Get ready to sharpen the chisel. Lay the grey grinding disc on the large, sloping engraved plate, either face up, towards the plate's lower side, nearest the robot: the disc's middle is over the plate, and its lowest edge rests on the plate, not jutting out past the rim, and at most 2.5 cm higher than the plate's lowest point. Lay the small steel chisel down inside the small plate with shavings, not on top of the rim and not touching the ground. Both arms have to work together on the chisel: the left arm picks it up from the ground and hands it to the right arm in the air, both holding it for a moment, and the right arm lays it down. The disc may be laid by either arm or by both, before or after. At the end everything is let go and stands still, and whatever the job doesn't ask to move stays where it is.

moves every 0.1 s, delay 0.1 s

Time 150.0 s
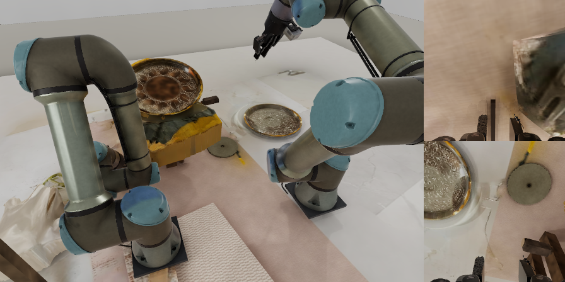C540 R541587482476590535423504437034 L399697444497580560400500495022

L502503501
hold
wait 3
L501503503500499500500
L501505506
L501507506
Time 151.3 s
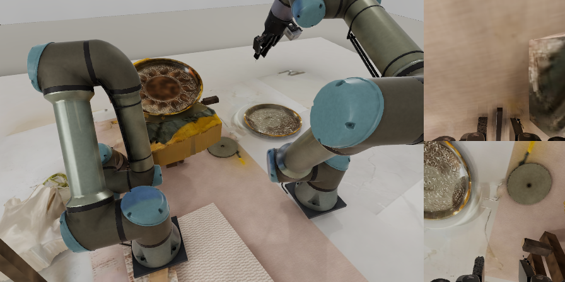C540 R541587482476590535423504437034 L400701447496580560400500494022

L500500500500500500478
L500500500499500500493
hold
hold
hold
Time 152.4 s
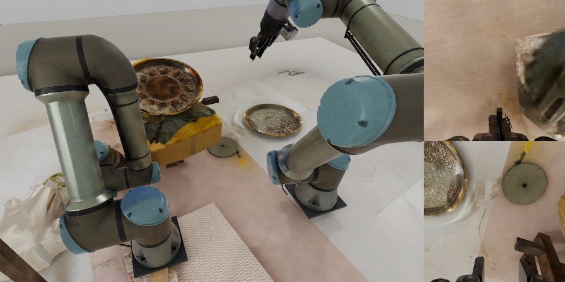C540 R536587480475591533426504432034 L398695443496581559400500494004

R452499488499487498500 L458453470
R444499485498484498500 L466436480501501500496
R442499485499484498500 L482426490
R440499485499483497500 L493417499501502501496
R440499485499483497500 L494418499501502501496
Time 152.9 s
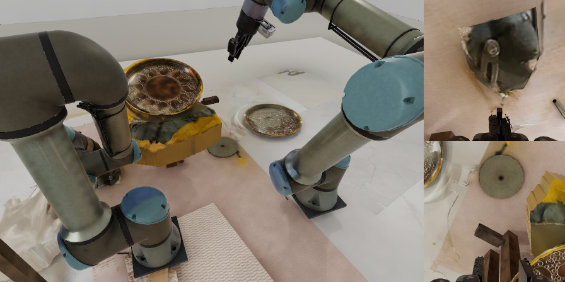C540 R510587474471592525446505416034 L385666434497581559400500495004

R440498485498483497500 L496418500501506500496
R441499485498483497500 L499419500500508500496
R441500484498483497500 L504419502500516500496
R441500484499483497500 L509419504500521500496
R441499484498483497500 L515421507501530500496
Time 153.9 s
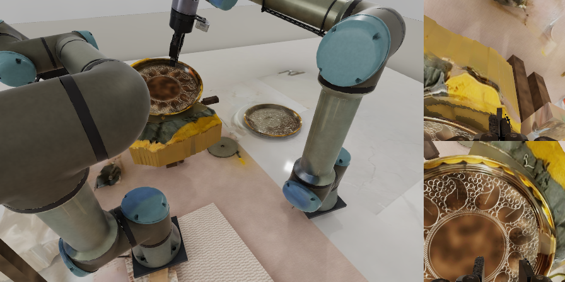C540 R456586461471596504497503400034 L397598440540581544426500567004

R450499487498486497500 L548476527500539500496
R455500488498487498500 L551483529500538500496
R467500491499491499500 L546492526500531500496
R476500492500493499500 L538494521500526500496
R483500494500495499500 L524497514500517500496
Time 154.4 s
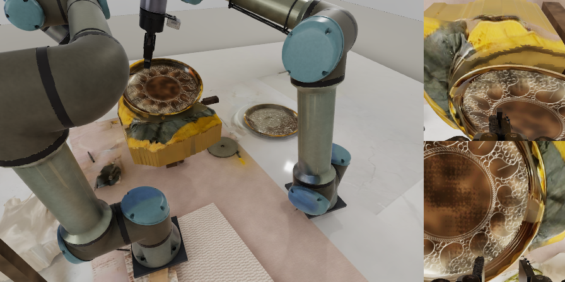C540 R438586457474596497514501401034 L418590451557581517471500596004

R484500495499495499500 L516498510500512500496
R490501497499497500500 L506499505500505500496
R495500498 L503500502
hold
hold
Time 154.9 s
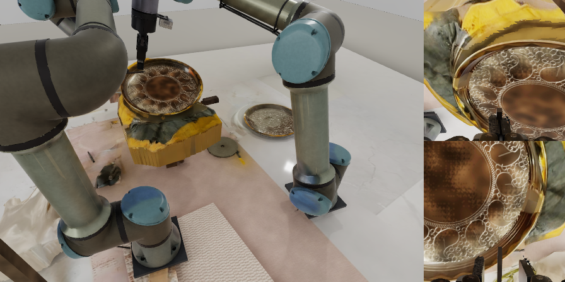C540 R434586456475597495519500402034 L422590454558581510482501598004

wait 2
R499504499
R498508499
R497515499
R496517499
R497515499
R498511499
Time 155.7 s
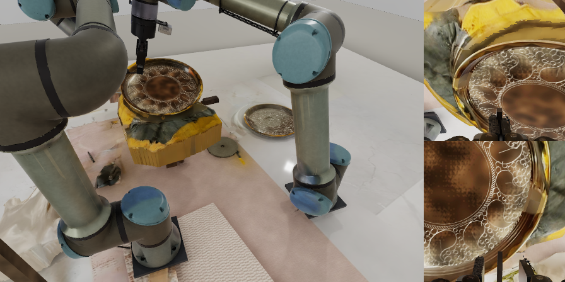C540 R433591455474597495519500402034 L422590454558581510482501598004

R499506500501500499465
R500502500501500500465
R500500500500500500466
R500501500499500500483
R500500500500500500495
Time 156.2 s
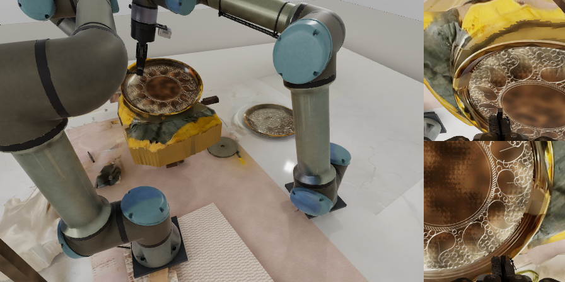C540 R432593455475597496519500402005 L422590454558581510482501598004

R500500500500500500495
R500501500500500500495
hold
hold
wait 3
L500500500500500500531
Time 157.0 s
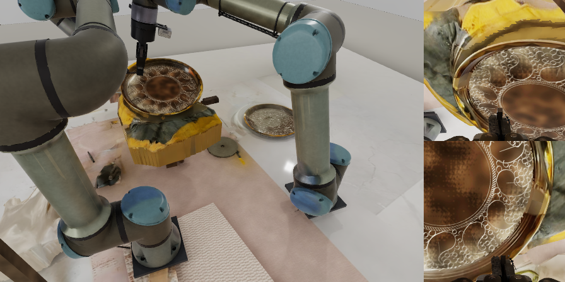C540 R432593455475597496519500402005 L422590454558581510482500598004

L500500500500500500531
L500500500500500500531
L500500500500500500520
L500500500500500500508
hold
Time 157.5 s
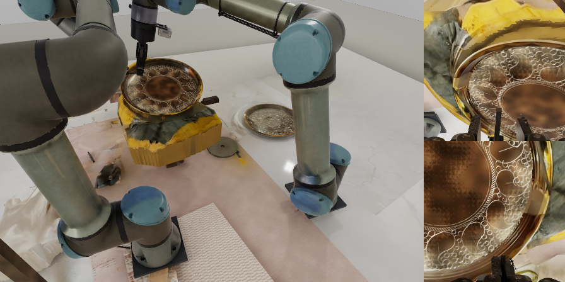C540 R432593455475597495519500402005 L422590454558581510482500598035

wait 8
R507499501
R515498503
R536496508
R551493511
R566496520500499500495 L507500501501499500500
R570499527500498500495 L513500501
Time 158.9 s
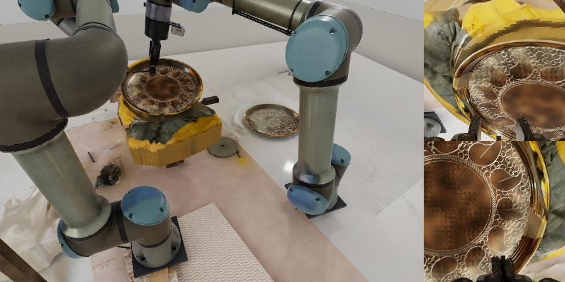C540 R446592458475597495519500402005 L422590454558581511482500598035

R573504534500497500495 L532500501502498502500
R572505535501497500495 L544499501503498503500
R572506536501497500495 L562499501504496504500
R572506536500497500495 L568498501504496504500
R572506536500497501495 L574499501505496504500
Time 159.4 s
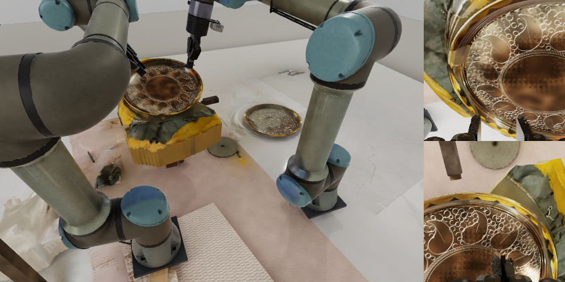C540 R482594475476597494524500403005 L444589454554582517477495597035

R571507536500497501495 L574498502505496505500
R571508536500497500495 L574499502505496504500
R571509536500497500495 L574498502504496505500
R570512536500496500495 L573499502504496504500
R570514536500496500495 L574498502505495505500
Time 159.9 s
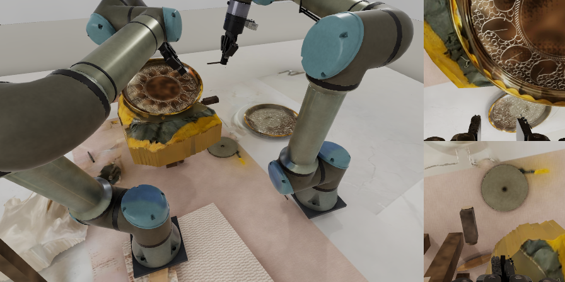C540 R514598492475597493528500404005 L478589455547584527472486595035

R568519536500496500495 L574500502505495504500
R568524537500497500495 L574501501505496504500
R565531536500496500495 L573509502505496504500
R563534537500496500495 L572515502505495505500
R558542535500495500495 L566530502505493506500
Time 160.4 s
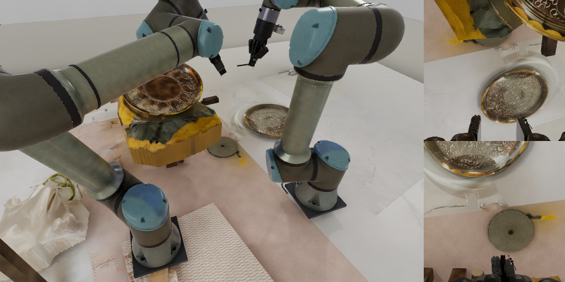C540 R542608507476597491534500406005 L508590456540585536467477591035

R555547535500496500495 L561539501505493505500
R549555532500496500495 L548555501505493505500
R545559530500496500495 L538562501504493504500
R537565527500495500495 L523570500503493504500
R533569526500495499495 L515572500503493504500
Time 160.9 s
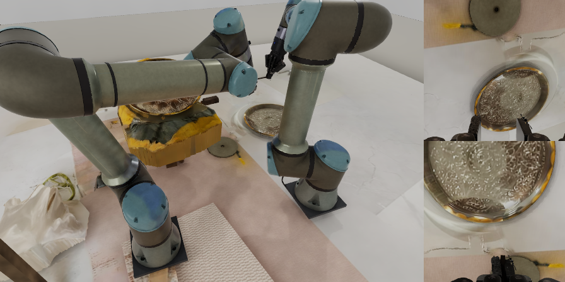C540 R567634523476597489541500409005 L533615456528584547458467585035

R529571525500495499495 L506574499503494504500
R528572524500496500495 L503575500503494503500
R527571523500496500495 L500575499503494502500
R526572522500496500495 L500575499503494503500
R521570517500496500495 L499574499502495503500
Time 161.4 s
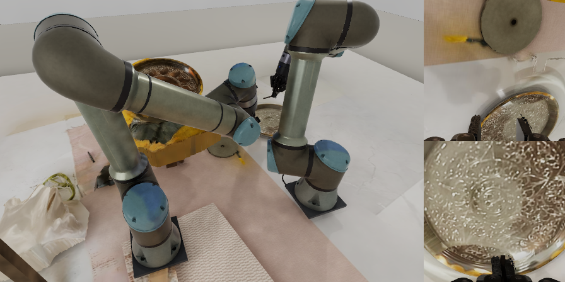C540 R579667534478597488547500412005 L534649456519583553452461578035

R516570513 L499574500502495503500
R508561506 L496568503502498502500
R504555503 L493563505
R501539499 L489549508501504501500
R501530499 L487541510500506501500
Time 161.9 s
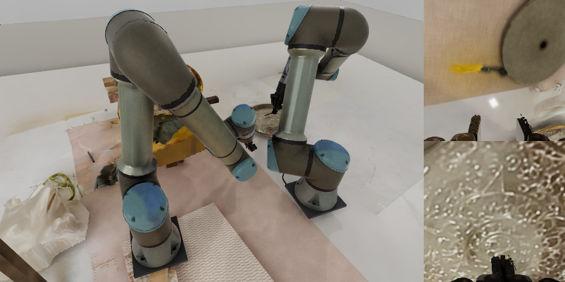C540 R583694538477597487549500413005 L533678457516582556451457576035

R500518499 L489526509500506501500
R500515500 L492519506500504501500
R500507500 L496508502
R500503500 L498504501
hold
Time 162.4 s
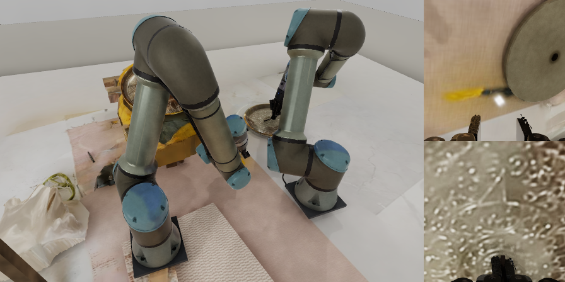C540 R583699538477597487549500413005 L530686460518582555456457579035

hold
R500500499500500500530
R500500499500500500530
R500500500500500500530
R500500501500499500517
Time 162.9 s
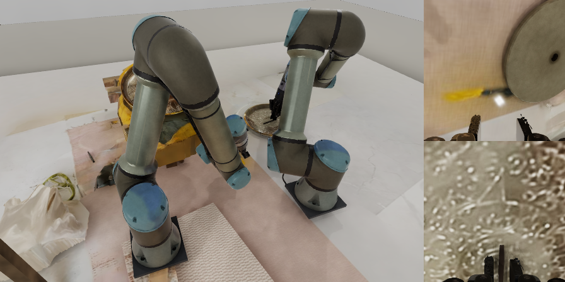C540 R583699537477597487549500413030 L530686460518582555456457579035

R500500501500499500505
hold
hold
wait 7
R500492500
R500484499
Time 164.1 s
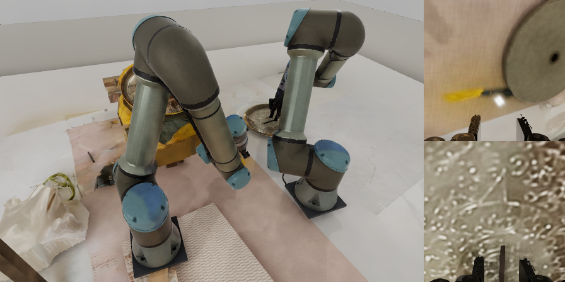C540 R583699537477597487550500413035 L530686460518582555456457579035

R493464496498499500500
R485451492497497500500
R461460480490491501500
R442479470485486502500
R428494463480482503500
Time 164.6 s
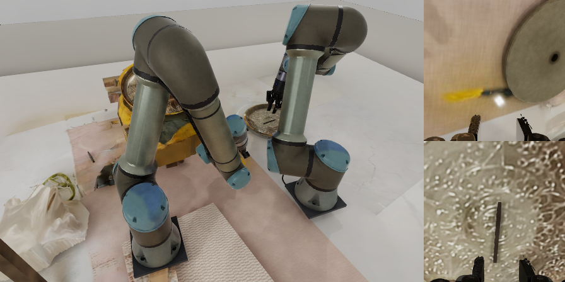C540 R571684531478594474558491419035 L530686460518582555456457579035

R428497462480483503500
R428498461480483504500
R427498461480483504500
R429500463483485503500
R431503464485487502500
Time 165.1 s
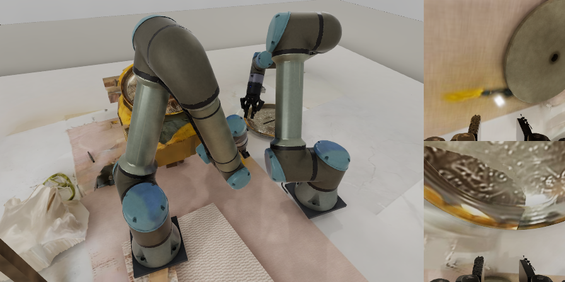C540 R538683514485579441578473444035 L530686460518582555456457579035

R435508466490491501500 L498502502500497500500
R437512468493494501500 L496504505500494500500
R440516470497498501500 L493508510500486499500
R441518471 L491511514499481499500
R450518475 L488514517499477499500
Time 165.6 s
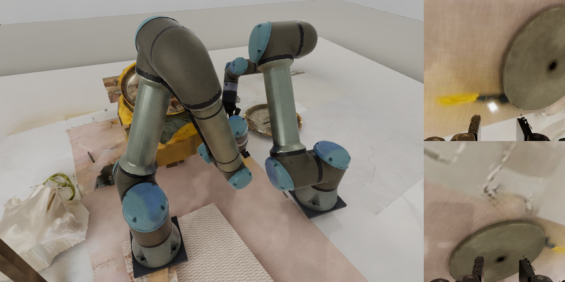C540 R512688500489573432583469454035 L528688462512582556448457574035

R458518478 L488514518499477500500
R473515486 L488513516500479500500
R482512490 L490511514500481500500
R493506496 L493508509500487500500
R497503498 L496506507500491500500
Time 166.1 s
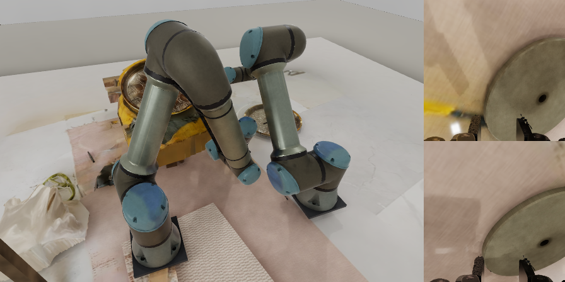C540 R497694493489573432583469454035 L523694469493582556425458552035

L498503503500496500500
L499501502
hold
hold
hold
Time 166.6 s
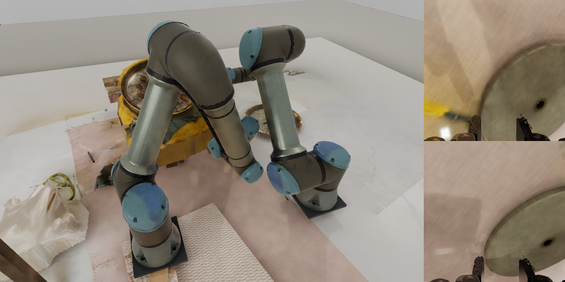C540 R497695493489573432583469454035 L522695470491582556424458549035

R502506501 L500504500
R503512502 L500510500
R504514501 L499512501
R503510499 L497510501
R503505497 L497505502
R503503497 L497504502
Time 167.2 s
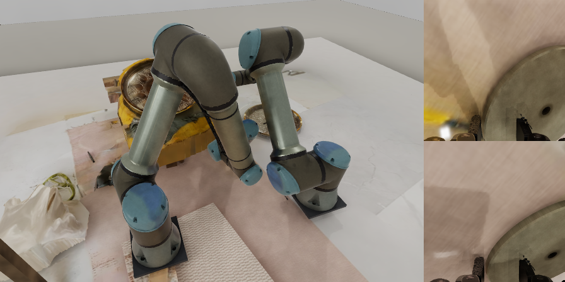C540 R498699493489572432583469454035 L522698471491582556424458549035

R503501499 L498502501
R502500500
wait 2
R503499499 L499500501
R504499499 L498500502
R504499498 L497500502
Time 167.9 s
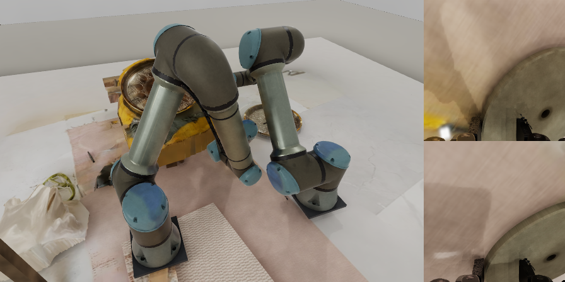C540 R498699492489572432583469454035 L521699471491582556424458549035

R503499499 L497500502
R503498498 L497498502
R503497498 L497497502
R503493498 L497493502
R503490498 L497490502
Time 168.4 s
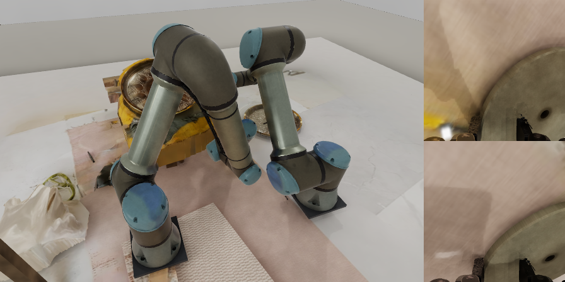C540 R499699492488573432583470453035 L521698471491583556424459550035

R503487498 L497487502
R502487498 L497486503
R502491498 L497491503
R502495498 L497495503
R503498498 L497499502
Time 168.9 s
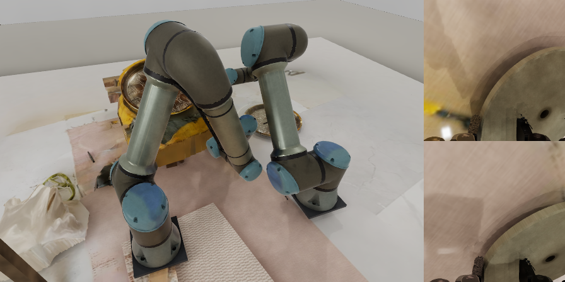C540 R499695492488573433583470453035 L521694472491583556424459550035

R503498498 L497499502
R503499498 L497499502
R503499498 L497499502
R503499498 L497499502
R503499498 L497499502
R503499498 L497499502
R503499498 L497499502
R503499498 L497499502
R503499498 L497499502
R503499498 L497499502
R509497498500502499500 L501498499501502501500
R515495498500505500500 L505497497501505501500
R522493498500509501500 L510495494501509502500
R524493498499510502500 L512494494501510502500
R526492497500511501500 L513493493501511503500
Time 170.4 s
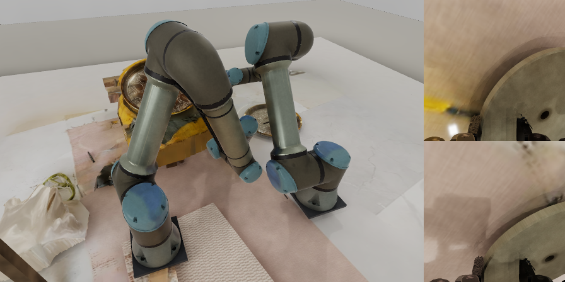C540 R505693492481573434579472445035 L525693469495582557429457556035

R526491496500511501500 L513492492501511502500
R526488495500512502500 L512489491502512503500
R525486495500512502500 L511487491502512502500
R525481494500513502500 L510482491502513503500
R524478493500513502500 L510479490501513502500
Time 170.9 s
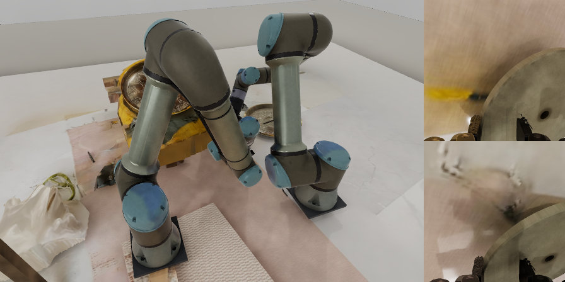C540 R515687491466573440568475431035 L531688465504581558443454568035

R523475491500513502500 L508476489501513503500
R521474490500513502500 L507475489501513503500
R520473490500513502500 L506473489501513503500
R520473490500513502500 L506473489501513502500
R520472490500512502500 L505471490501512502500
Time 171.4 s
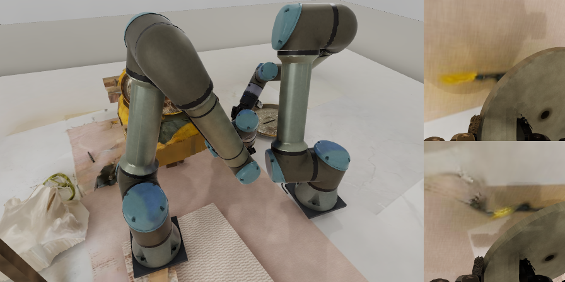C540 R524677488453572449554478419035 L534679460512581557459452577035

R520470490500513502500 L505470490502512502500
R519467490500513503500 L504467492502513503500
R518465490500513503500 L504465492501513503500
R516461492500512502500 L502460495501512502500
R515459494500512502500 L501457497501511502500
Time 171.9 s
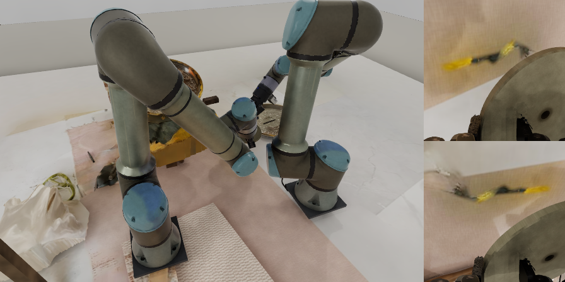C540 R532662485441570460538481409035 L536665455520582554478450583035

R512455496500511502500 L499454500501511502500
R510454497500511502500 L498452501501511502500
R506450500499509502500 L496448504501509501500
R504449501499509502500 L495446506501508501500
R502447502500508502500 L493444507501508501500
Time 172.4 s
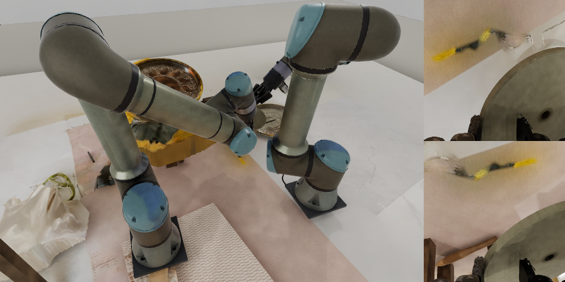C540 R537642484432568472522482404035 L535644454526582551494449586035

R501448502500508501500 L492445507501508501500
R498449502500508501500 L489446508502508501500
R495451502500509501500 L486448508501508501500
R490454501500510502500 L480452508501510501500
R486457500500510502500 L476454508501510501500
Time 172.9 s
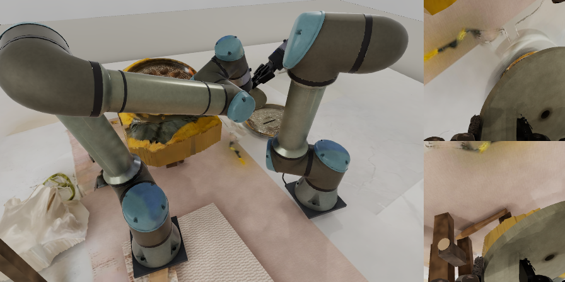C540 R536618486427566482509483402035 L531621457531582547507448585035

R482463500500510502500 L471460507502510502500
R479466499500509502500 L469463507502509502500
R482476498500507501500 L475473506501507501500
R487483498500505501500 L483480504501505500500
R494493497 L493490503
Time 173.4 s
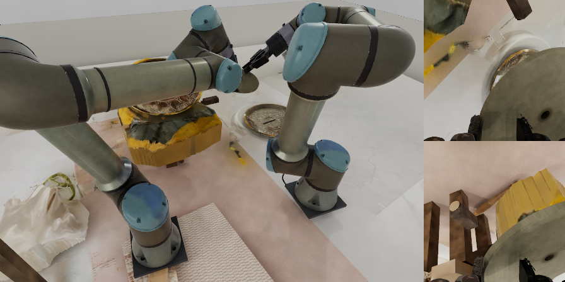C540 R529603487424564493495484401035 L519606459535583543520448583035

R497498497 L497493502
R499500497 L500497502
R499500497 L500497502
R499500497 L500497502
R499500497 L500497502
R499500497 L500497502
R499500497 L500497502
R499500497 L500497502
R499500497 L500497502
R499500497 L500497502
R499500497 L500497502
R499500497 L500497502
R493498497499502500500 L492495502501502500500
R488497497500504501500 L484494503501505500500
R477494496500508502500 L470491504501509501500
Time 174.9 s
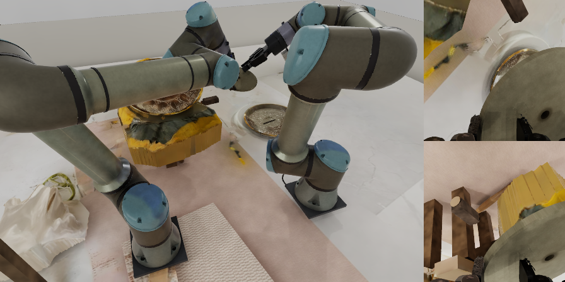C540 R526602487423564496491484402035 L515605459537583542524448582035

R472493496500510502500 L463490505501511502500
R467491495500512502500 L457488505501512502500
R467492494500513502500 L457488506502513502500
R466492494501513503500 L456489506502513502500
R466493494500513503500 L456490506502513502500
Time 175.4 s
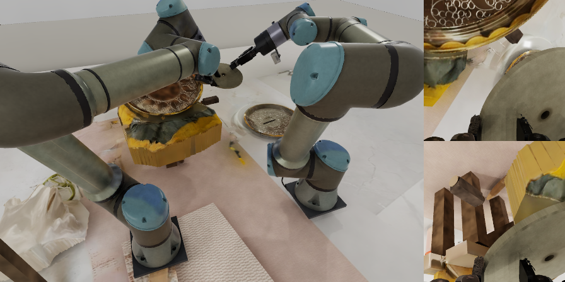C540 R513599487422561512473484405035 L496601461541584535541448575035

R465494494500513503500 L456491506501513502500
R465495494500513503500 L456492507501514502500
R464497494501513503500 L456493507501514502500
R464498493500513503500 L456495507501514502500
R463500492500513503500 L456497506501513502500
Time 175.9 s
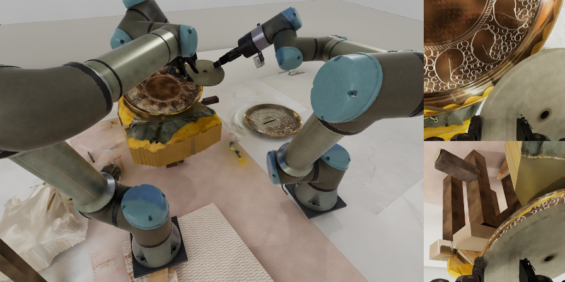C540 R497597485424558530454484413035 L476598464545585527558450564035

R462501492500513503500 L456498506501514503500
R462506491501511503500 L457503504501512502500
R462509489500510503500 L459506501501511502500
R464515486500507502500 L462513496501508501500
R465518485500506501500 L465516493501507501500
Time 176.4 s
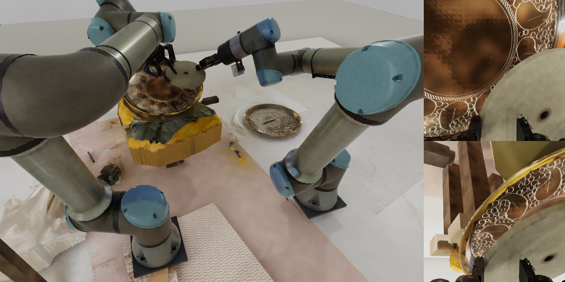C540 R483599482428555543441482422035 L457600465545587520569452553035

R469523483 L470521489501504500500
R471525482 L473524487
R474525482 L476525485
R474525482 L477524486
R481518486 L484517489
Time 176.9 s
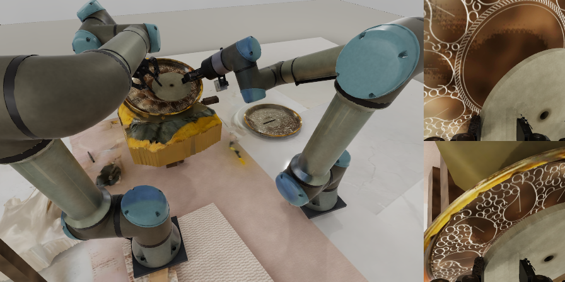C540 R468611475430554546437482424035 L442612459545587518572452550035

R486513490 L489512493
R494505495 L497504497
R496502497
R499499498 L502498501
R499499498 L502498501
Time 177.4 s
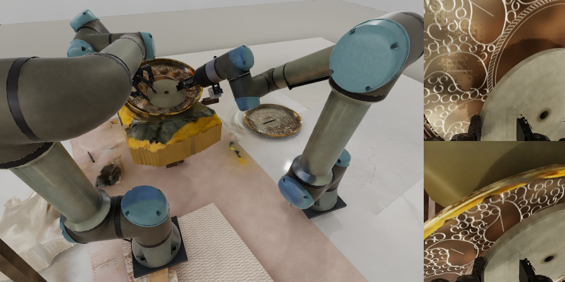C540 R465614472430554546437482424035 L439615457545587519572452550035

R499499498 L502498501
R499498498 L502498501
R499498498 L502498501
R499498498 L502498501
R499498498 L502498501
R499498498 L502498501
R499498498 L502498501
R499498498 L502498501
R499498498 L502498501
R498500499 L501500502
R498502500 L501502503
R497504501 L500504503
R497504501 L500505503
R497503500 L500503503
R498501500 L501502502
R499500499 L502500502
